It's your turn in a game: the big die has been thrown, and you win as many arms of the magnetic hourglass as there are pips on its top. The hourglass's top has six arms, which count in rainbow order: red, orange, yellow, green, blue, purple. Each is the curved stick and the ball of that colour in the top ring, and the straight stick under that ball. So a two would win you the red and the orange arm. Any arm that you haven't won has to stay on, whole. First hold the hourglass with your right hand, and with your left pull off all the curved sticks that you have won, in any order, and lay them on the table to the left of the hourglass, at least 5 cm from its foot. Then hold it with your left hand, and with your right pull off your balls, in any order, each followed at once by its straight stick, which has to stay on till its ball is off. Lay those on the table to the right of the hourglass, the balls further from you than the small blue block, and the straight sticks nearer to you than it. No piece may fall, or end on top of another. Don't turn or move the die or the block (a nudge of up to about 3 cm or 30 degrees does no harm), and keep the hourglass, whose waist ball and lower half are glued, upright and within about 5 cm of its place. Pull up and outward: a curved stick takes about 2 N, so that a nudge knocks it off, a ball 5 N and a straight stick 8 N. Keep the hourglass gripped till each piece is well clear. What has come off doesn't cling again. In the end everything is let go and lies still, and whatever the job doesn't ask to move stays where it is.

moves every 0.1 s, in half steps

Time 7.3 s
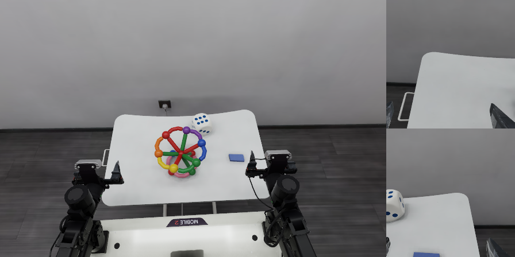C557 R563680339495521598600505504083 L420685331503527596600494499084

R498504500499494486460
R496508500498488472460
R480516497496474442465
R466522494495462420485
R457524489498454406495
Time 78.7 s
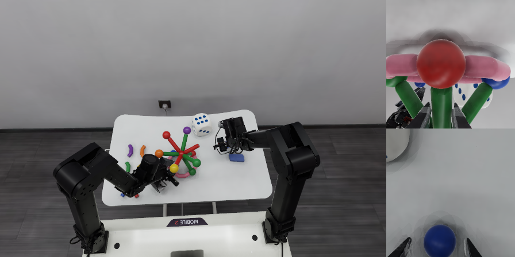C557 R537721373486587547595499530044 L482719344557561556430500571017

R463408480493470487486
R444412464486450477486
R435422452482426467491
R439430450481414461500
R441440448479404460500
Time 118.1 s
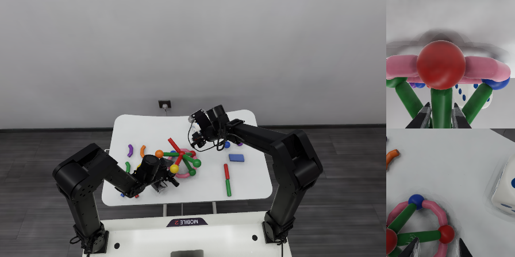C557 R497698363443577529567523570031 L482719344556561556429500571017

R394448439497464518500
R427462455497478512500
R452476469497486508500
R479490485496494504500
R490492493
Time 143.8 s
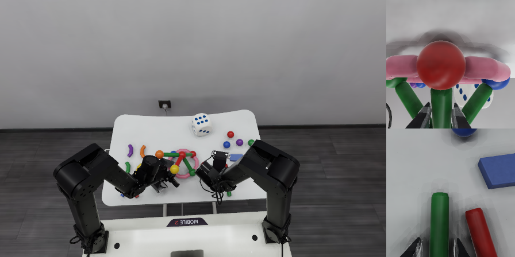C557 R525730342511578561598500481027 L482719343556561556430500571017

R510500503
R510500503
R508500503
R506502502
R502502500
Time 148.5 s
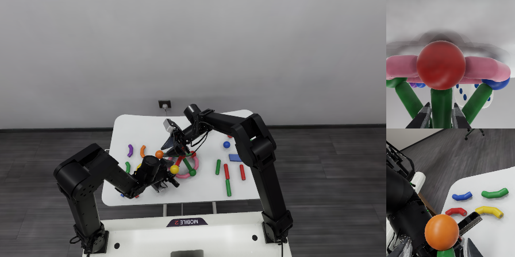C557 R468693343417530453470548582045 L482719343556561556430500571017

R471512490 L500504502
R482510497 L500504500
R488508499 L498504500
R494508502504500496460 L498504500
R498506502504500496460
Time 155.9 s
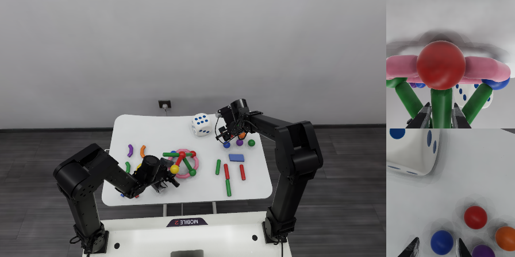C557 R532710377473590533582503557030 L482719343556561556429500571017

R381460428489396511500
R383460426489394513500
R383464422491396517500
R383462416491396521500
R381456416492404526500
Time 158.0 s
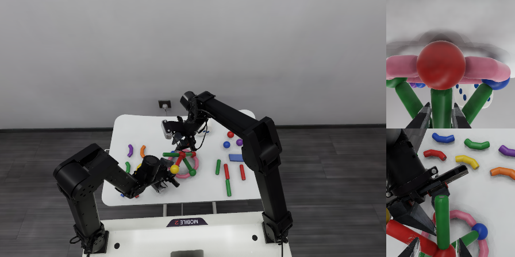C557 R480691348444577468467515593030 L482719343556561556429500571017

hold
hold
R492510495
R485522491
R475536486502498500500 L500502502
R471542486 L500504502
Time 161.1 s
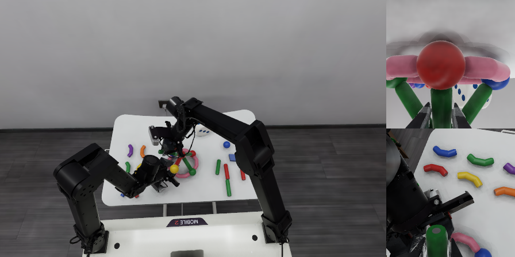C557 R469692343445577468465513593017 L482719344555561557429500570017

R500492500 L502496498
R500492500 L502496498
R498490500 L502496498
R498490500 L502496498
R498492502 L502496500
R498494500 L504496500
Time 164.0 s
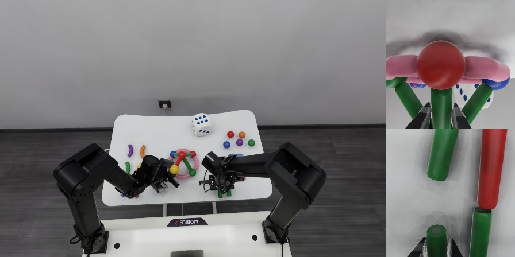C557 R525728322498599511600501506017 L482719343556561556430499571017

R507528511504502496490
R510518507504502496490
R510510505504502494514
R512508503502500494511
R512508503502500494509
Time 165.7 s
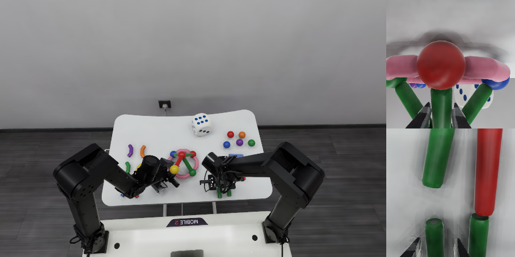C557 R526727323499599513600500506031 L482719343556561556430499571017

R468426502500468504519
R450428501501436508511
R442440496503412510500
R430440495509400511500
R422432499513398513500
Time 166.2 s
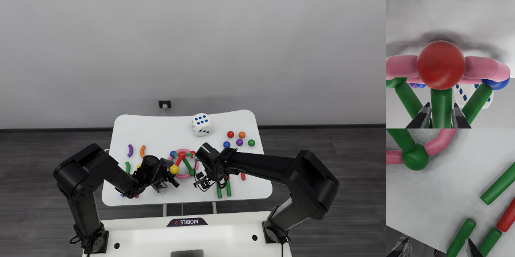C557 R513711325485598515581504558046 L482719343556561556430499571017

R420430499519394515500
R424432497521390515500
R430436497527390514500
R434438498533390516500
R440444496539392517500
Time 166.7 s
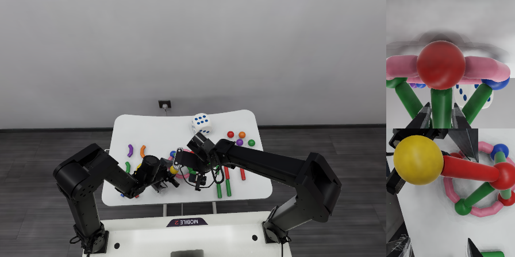C557 R497697327463592512512492599046 L482719343556561556430499571017

R442446496543394519500
R448448499547396521500
R452450499549398523500
R466460498541422519500
R476470496531444516500
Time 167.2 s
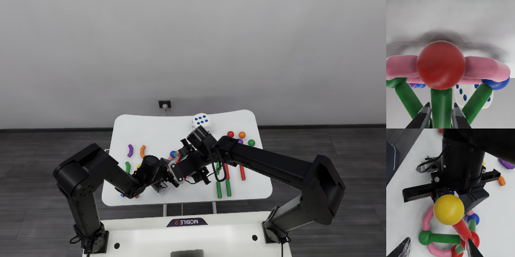C557 R488688327445583508449459576046 L482719343556561556430499571017

R486480497515470511500
R490490495506484506500
R492492493500494506500
R492492493498496506500
R492492495498496506500
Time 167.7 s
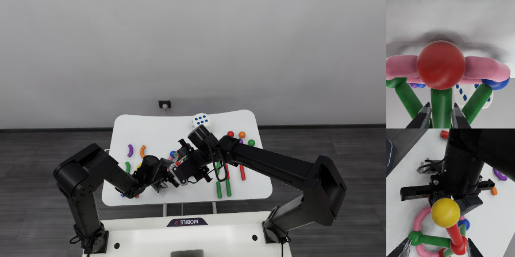C557 R488687327443582507444454569046 L482719343556561556430499571017

R492492495498496506500
R494494498
R496496498
R496496500
hold
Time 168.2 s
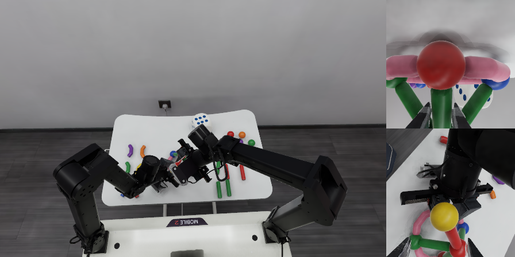C557 R487687326441581506444454569046 L482719343556561556430499571017

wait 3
R492508501
R484518503
R476530506500502500500 L500502500
R472536506 L500504500
R478534507 L500504500
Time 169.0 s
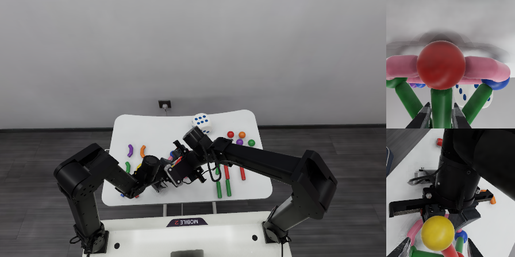C557 R482691327440580505444453568046 L482719343556561556429499571017

R484532505 L500504500
R490522503 L498504498
R496516504 L498504498
R500510504500504498460 L498504498
R504508502500504496460 L498504498
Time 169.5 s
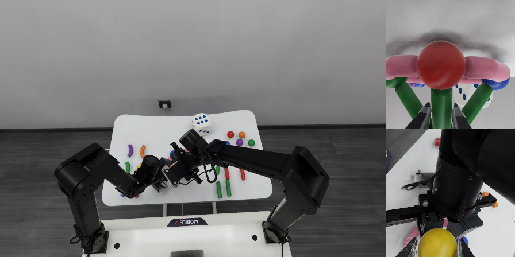C557 R480694327440580506444453569033 L482719344556560557429499571017

R504506502500504496467 L498504498
R504506502502504496467 L498504498
R504506502500504496467 L500504498
R504504498 L500504498
R502500494 L498504498
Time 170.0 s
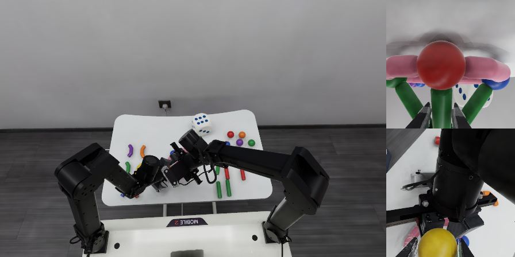C557 R480695327441580507445454569033 L482719344556560557429499571017

R501496490 L498504498
R499494484 L498504498
R497486480 L498504498
R496482476 L498504498
R495468478496496504490 L496504500
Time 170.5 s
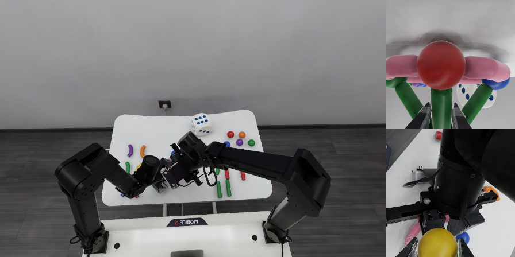C557 R481694327444582510445454570033 L483719343558560555431500572017

R491454479496494506490 L496502500
R491450483496494506490 L496500502
R499462492 L496498500
R501482492 L496498500
R499490492
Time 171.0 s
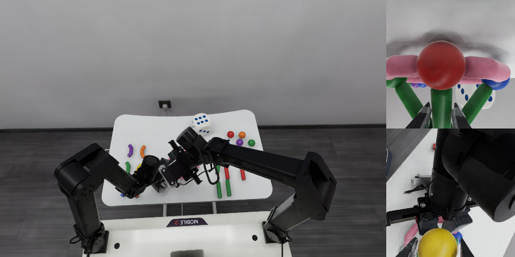C557 R479686325442581508445454570033 L482719343557561555430500572017

R499494492
R498494494
R498494496
R498494496
R498494496
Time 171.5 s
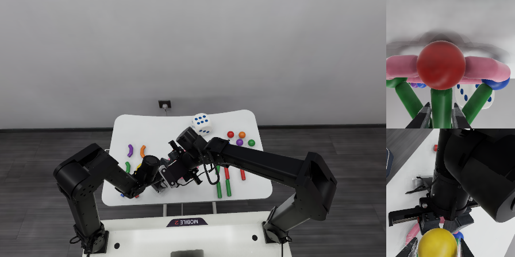C557 R479686324442581507445454570033 L482719343557561555430500571017

R498496498
hold
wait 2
R509504511500504500490
R518508523498508500490
R542518555492524499490
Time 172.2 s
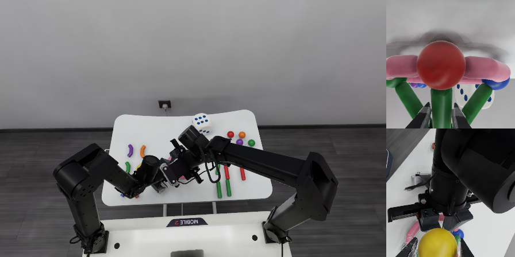C557 R482686327442581508448455572033 L482719343557561555430500571017

R561528578488536499490
R578536599484556499490
R581542608478570501490
R585546612476586502490
R587548614474596504490
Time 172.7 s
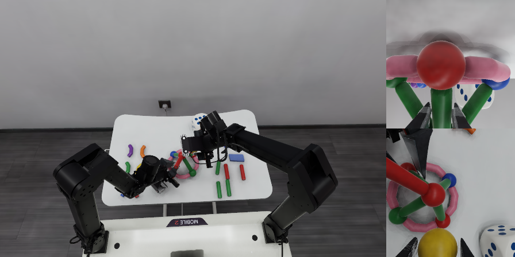C557 R500694351450583524493469595033 L482719343557561555430500571017

R589550614474602506490
R587552612475606508490
R587550614479608513490
R586552616483608513490
R589554614487602513490
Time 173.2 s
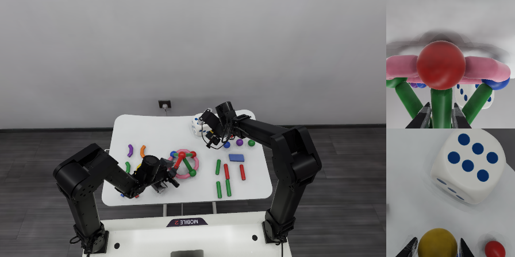C557 R521707377471587541568489572033 L482719343557561556430500571017

R589556612489596515490
R587558608493582514490
R585558604495572512490
R565554579498550506490
R548552555500532504490
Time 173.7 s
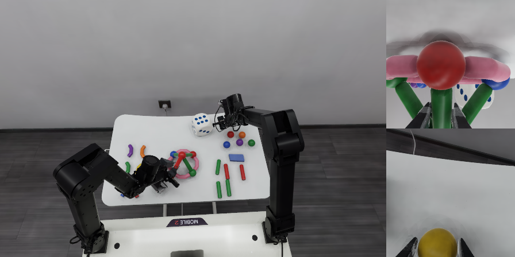C557 R539721399488588546597500526033 L482719343557561556430500571017

R526544530502514500490
R513540515502506498490
R505524508
R506514506
R506506506502502498514
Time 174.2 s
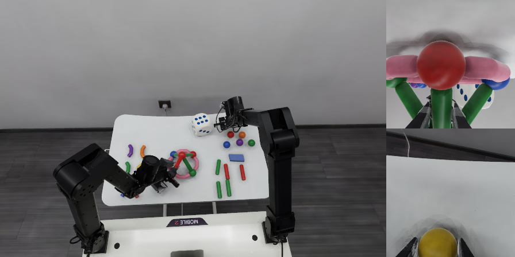C557 R541727401489588547598500522033 L482719343557561556430500571017

R506504504502502498512
R506504502502502498510
R506504502
R506504500
R506504498
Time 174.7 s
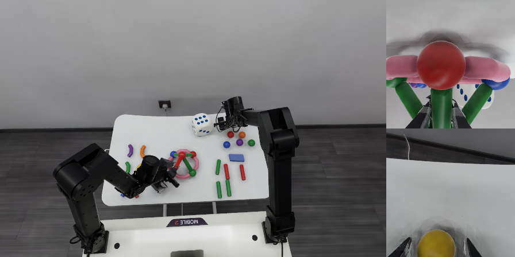C557 R540727402489587548598500522044 L482719343557561556430500571017

R504504500
hold
hold
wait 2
R500484500
R500468500
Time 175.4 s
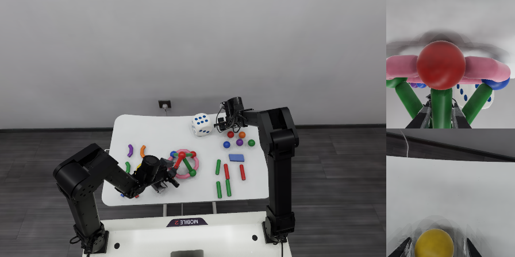C557 R541727401490588547598500521044 L482719343557561556430500571017

R494442494
R489424489500500502500
R461432457489502509486
R437448428481504517486
R414456400466508524492
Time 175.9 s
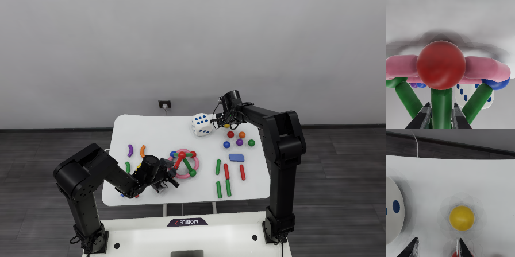C557 R533713393486590542598507519031 L482719343557561556430500571017

R407456386456512529500
R406454381444518528500
R406450381438522528500
R408452376433526520500
R410452372429528511500
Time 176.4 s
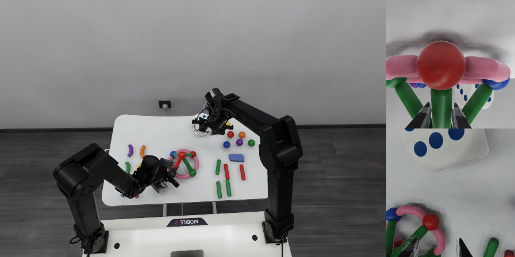C557 R510701369471595506596529496031 L482719343556561556430500571017

R410454372432528503500
R412456370432528495500
R420456380443524490500
R427458389453520489500
R453470419468514492500
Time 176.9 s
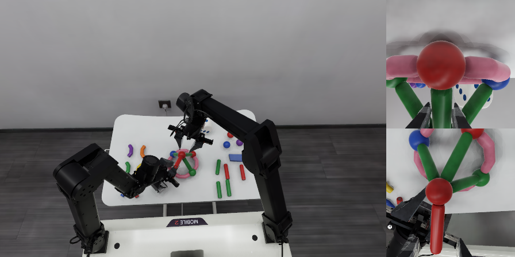C557 R489691344472592473593520470031 L482719343556561556430500571017

R472480444480510495500
R492490473488506495500
R499494488492504497500
R503496490
R503496490
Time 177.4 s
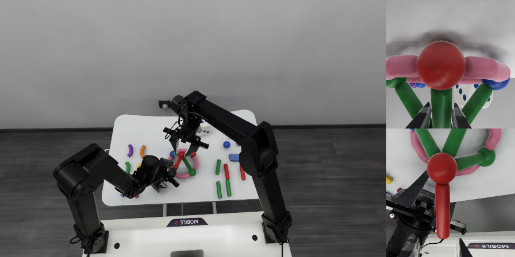C557 R486690340473591470592516466031 L482719343556561556430500571017

R503496490
R501496490
R500498494
hold
hold
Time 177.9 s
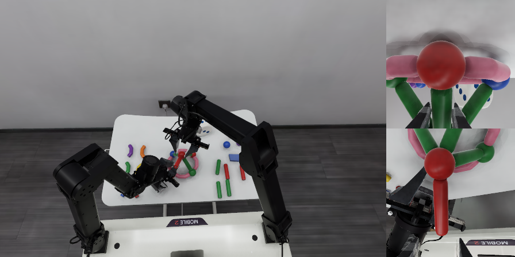C557 R486689339473591468592516465031 L482719343556561556430500571017

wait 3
R496510494
R493522487
R487536483 L500502500
R483538483 L500504500
R483532489 L500504500
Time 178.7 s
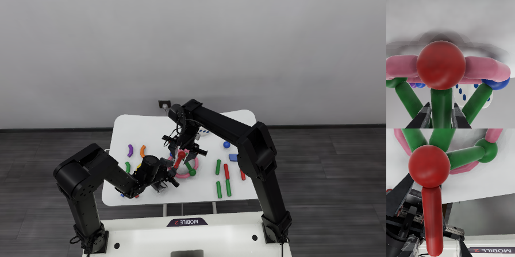C557 R485697335474591467593514465031 L482719343556561556429499571017

R484524493 L500504500
R490514497 L500504500
R494508498 L500504498
R496502500500500502469 L500504498
R498500500500500502469 L500504498
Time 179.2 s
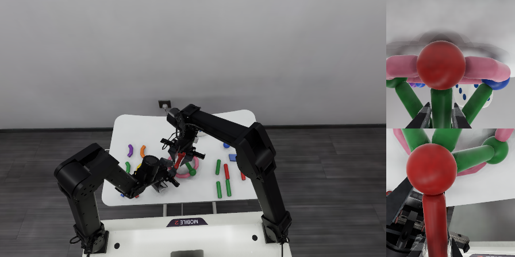C557 R483700334473591467592515465017 L482719344556560557429499571017

R500500500500500500483 L500504498
R500500500500500500483 L500504498
R500500500500500500483 L500504498
R500498496
R498496494 L500504498
R499494490
R497492488
R497490484
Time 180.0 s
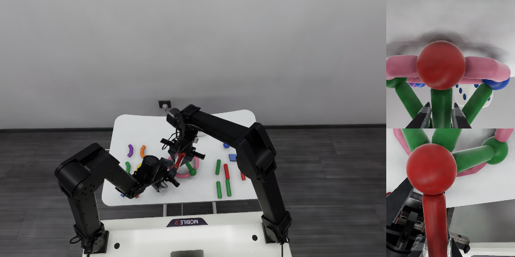C557 R483700334473591469592515465017 L482719344556560557430499571017

R495488482
R493484478
R490480475 L496502500
R490472475496498504490 L496502500
R488464475496498506490 L496502502
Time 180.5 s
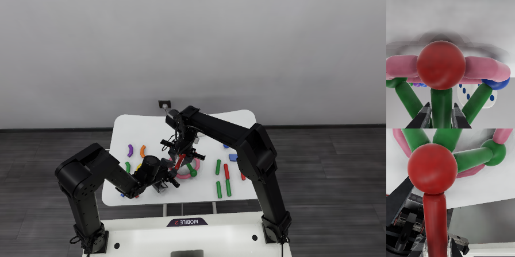C557 R484700333476592470592512464017 L483719343558560555431500573017

R488452475493498508490 L494502502
R486438477493498510490 L494504502
R487444483495498508490 L496500500
R502470496 L496496500
R504486498 L496496500
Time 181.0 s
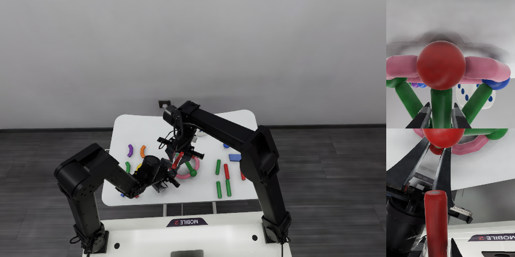C557 R482691330473590467592514465017 L482719343557561555430500572017

R502492500
R500494502
R502494502
R500496502
R500496502
R502496502
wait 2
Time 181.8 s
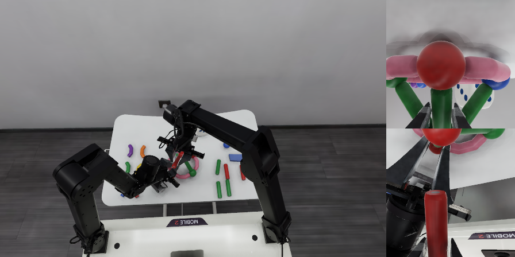C557 R482690330473590467592515465017 L482719343556561556430500571017

hold
hold
R512506499502500500490
R524512498
R548524497508496503490
R568532497514494503490
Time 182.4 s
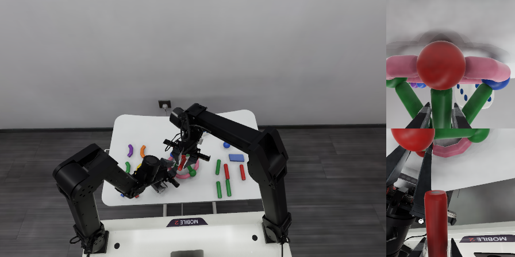C557 R489693328473591468593515465017 L482719343556561556430500571017

R582536497522490503490
R584540498526488504490
R590544498530486502490
R594546498532484500490
R602548499534482494490
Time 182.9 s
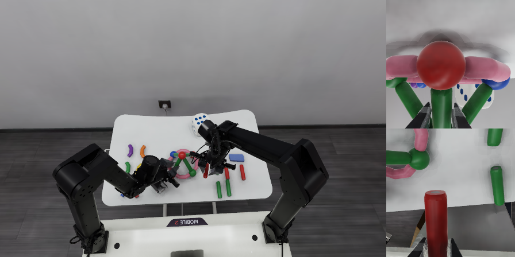C557 R513702325476596485595520477017 L482719343556561556430500571017

R610552499537480490490
R616554498535478484490
R620556498533476482490
R623556496529476480490
R623554496526478478490
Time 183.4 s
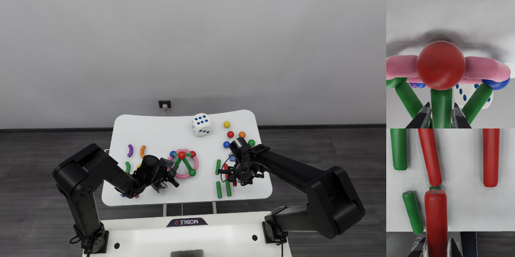C557 R542715322489599505599512494017 L482719343556561556430500571017

R617552496520480477490
R613550496515482479490
R582548497509486487490
R556548502507488490490
R526542506504492496490
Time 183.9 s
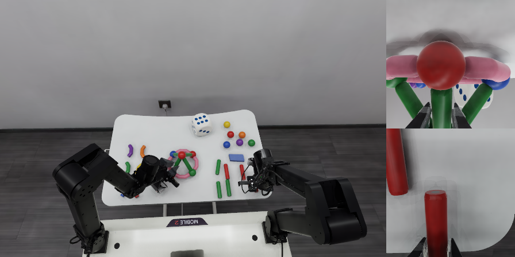C557 R563726320500599512600500503017 L482719343556561556430500571017

R510538507504494498490
R502524506
R500514504
R500508502500500500514
R500506498500500500512
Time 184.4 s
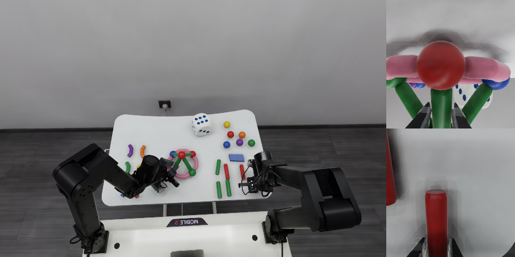C557 R563730321500599513600500504022 L482719343556561556429499571017

R500504498500500500509
R500504498
hold
hold
hold
